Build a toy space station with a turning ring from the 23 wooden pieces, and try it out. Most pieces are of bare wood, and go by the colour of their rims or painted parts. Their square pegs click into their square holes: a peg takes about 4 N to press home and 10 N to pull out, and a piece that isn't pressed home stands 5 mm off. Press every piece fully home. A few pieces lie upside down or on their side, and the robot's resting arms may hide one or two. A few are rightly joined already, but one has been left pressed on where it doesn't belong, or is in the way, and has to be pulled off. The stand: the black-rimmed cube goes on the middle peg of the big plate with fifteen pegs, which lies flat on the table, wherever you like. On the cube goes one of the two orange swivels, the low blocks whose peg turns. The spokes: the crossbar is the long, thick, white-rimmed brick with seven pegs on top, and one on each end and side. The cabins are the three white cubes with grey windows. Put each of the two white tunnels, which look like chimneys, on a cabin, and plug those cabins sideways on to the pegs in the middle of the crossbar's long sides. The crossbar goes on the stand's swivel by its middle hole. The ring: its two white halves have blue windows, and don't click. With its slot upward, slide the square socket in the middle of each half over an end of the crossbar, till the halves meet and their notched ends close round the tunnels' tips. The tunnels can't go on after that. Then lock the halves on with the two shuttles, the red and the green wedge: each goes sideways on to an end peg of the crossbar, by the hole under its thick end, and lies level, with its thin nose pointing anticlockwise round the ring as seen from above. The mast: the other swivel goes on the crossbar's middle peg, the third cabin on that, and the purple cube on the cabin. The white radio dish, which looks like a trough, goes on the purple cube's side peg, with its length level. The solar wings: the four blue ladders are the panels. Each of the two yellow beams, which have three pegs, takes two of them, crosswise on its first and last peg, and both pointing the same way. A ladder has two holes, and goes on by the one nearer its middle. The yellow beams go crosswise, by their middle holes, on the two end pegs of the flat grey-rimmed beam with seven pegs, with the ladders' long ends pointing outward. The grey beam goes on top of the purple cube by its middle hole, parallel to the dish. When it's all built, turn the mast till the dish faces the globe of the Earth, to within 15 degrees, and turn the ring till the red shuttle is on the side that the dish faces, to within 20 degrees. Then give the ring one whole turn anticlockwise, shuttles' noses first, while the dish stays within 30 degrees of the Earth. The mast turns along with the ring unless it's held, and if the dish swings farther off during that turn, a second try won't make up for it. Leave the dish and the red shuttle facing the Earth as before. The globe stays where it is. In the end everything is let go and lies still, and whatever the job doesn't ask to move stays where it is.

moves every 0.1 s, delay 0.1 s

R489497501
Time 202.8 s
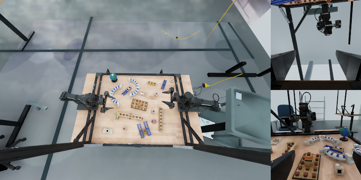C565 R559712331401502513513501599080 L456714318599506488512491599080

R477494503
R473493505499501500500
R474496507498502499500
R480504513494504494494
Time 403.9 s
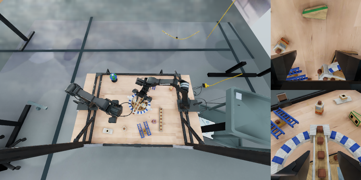C565 R508725321460563433415501552037 L459730299523597500507498600078

L470517507500503499500
L471519508500503499500
L473518508500503499500
L483511505
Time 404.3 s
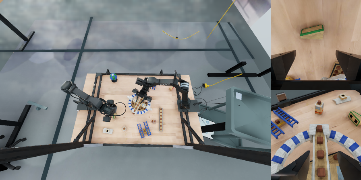C565 R508725321460563434415501552037 L447736302524597499512498599080

L488510504
L488511504500501500500
L488511504
L490508503500502499500
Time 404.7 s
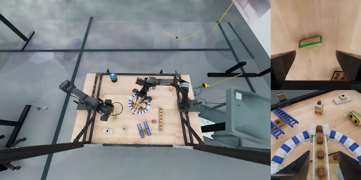C565 R508725321460563434415501552037 L442741304524597499513498599080

L493506502
L494505502
L496504502
L496504501
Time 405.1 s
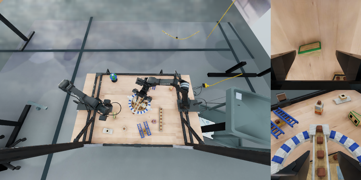C565 R508725321460563434415501552037 L438743305525597498515498599080

L496504501
L496503502
L496503502
L497503501
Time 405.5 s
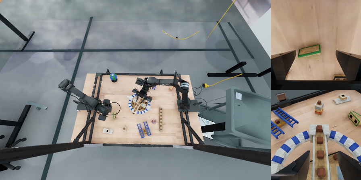C565 R508725321460563434415501552037 L437744306525597498515498599080

L499502500
hold
hold
hold
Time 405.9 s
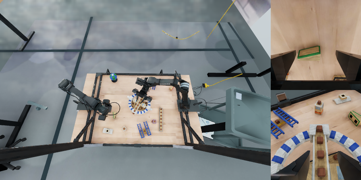C565 R508725321460563434415501552037 L436745306525597498515498599080

hold
R498508497501499500500 L509502495500501500500
R497517492502498499500 L518504491
R496521491 L523505489
R496519492 L523505489499501499500
R496513495 L522506489
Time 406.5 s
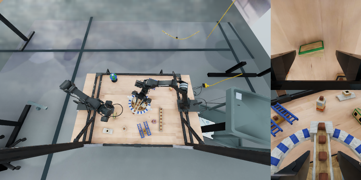C565 R507730318462565434414500550037 L443747303525597498515498599080

R498509497 L521507489
R499505498 L514513493
R499504499 L508516497
R499503499 L503512500
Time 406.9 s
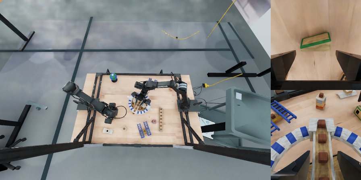C565 R506734317462565434414500551037 L450751300526597497516498599080

L501509499
L501509499
L501510500
L501508500
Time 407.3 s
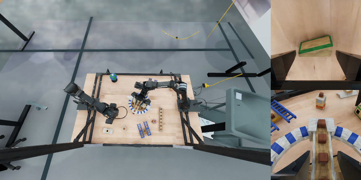C565 R506734317462565434414500551037 L450755300526597497516498599080

L501506500
R500500500499500500463 L501504500
R500500500500500500463 L500505500
R500500500500500501476 L500504499
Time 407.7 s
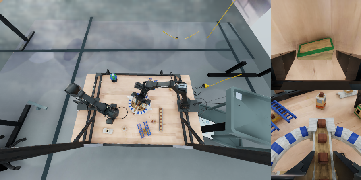C565 R506734317462565434414501551019 L451757300526597497516498599080

R500500501500500500488 L500505499
R500500500500500500488 L501504500
R500500500500500500488 L501502500
hold
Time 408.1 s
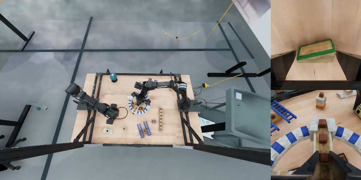C565 R506734317462565434414501551013 L451759299526597497516498599080

L500500500500501500460
L500500500500501500460
L499500500500501501460
L500501500500500501460
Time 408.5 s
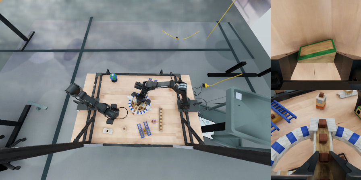C565 R506734317462565434414501551013 L451759299526597497517498599063

L500500500500500500460
L500500500500500500460
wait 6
L500489500
L501478500
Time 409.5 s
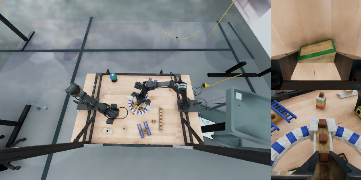C565 R506734317462565434414500551013 L451759299525597497517499599063

L506474498500497499490
L510477498500493500490
L518481496499488501490
L523485495499484501490
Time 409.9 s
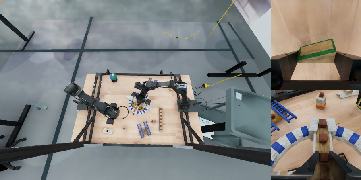C565 R506734317462565434414500551013 L454750299524597499511498599063

L526488494499481501490
L526488494499481501490
L526490494500481501490
L526490495500482501490
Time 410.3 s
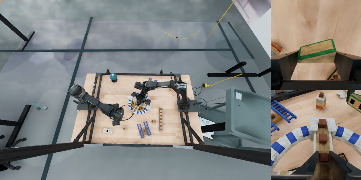C565 R506734317462565434414501551013 L464745296522597504486499599063

L526492495500481501490
L526493495499481500490
L526494496500482500490
L526494496500481500490
